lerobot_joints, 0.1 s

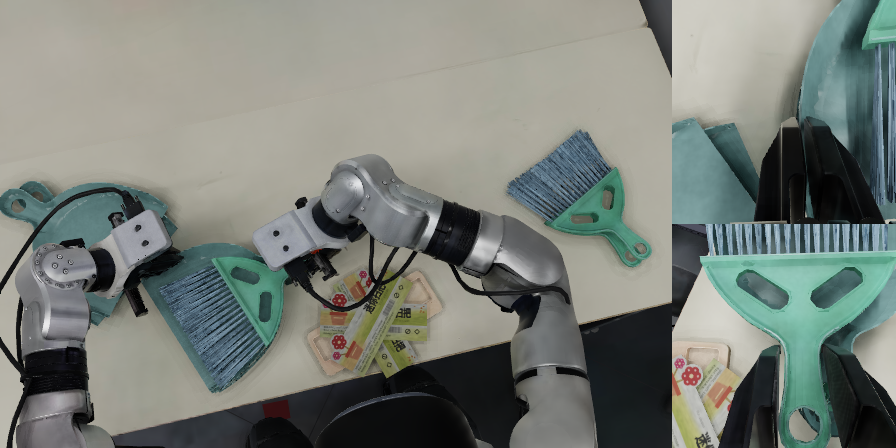R joints -79 -28 57 13 23 34 71, 276 56 95, -24 59 -77, 94 35 -3, 24. L joints -54 64 -43 29 -29 8 -74, 331 189 65, 15 -65 -75, -97 -24 1, 3. Camera 88 38 937, 26 -6 -96, -23 -97 0
{"right_j1.pos": -78.7, "right_j2.pos": -28.1, "right_j3.pos": 57.1, "right_j4.pos": 13.5, "right_j5.pos": 22.7, "right_j6.pos": 33.7, "right_j7.pos": 71.0, "right_grip.pos": 30, "left_j1.pos": -53.9, "left_j2.pos": 63.9, "left_j3.pos": -43.0, "left_j4.pos": 28.9, "left_j5.pos": -29.0, "left_j6.pos": 8.2, "left_j7.pos": -73.9, "left_grip.pos": 4}

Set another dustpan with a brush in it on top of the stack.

{"right_j1.pos": -79.0, "right_j2.pos": -27.6, "right_j3.pos": 57.3, "right_j4.pos": 13.6, "right_j5.pos": 22.8, "right_j6.pos": 33.5, "right_j7.pos": 71.1, "right_grip.pos": 11, "left_j1.pos": -53.9, "left_j2.pos": 63.9, "left_j3.pos": -43.0, "left_j4.pos": 28.9, "left_j5.pos": -29.0, "left_j6.pos": 8.2, "left_j7.pos": -73.9, "left_grip.pos": 0}
